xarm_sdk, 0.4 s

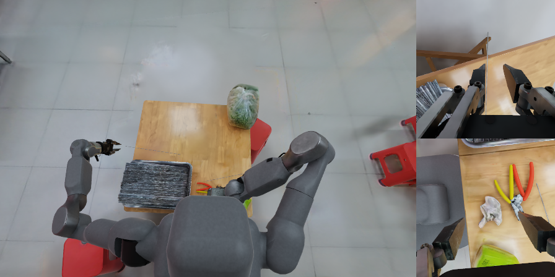R 201 -33 144, -1 26 -97, 100 4 0, 75. L 489 564 113, 40 -20 -89, 90 -9 42, 25. Camera 43 10 1360, 39 1 -92, 6 -100 1
right.set_servo_cartesian([200.7, -33.2, 144.3, -179.9, -14.9, 92.1])
right.set_gripper_position(723)
left.set_servo_cartesian([488.7, 564.5, 112.8, 154.7, 8.3, 80.7])
left.set_gripper_position(245)

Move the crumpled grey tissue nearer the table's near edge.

finish()
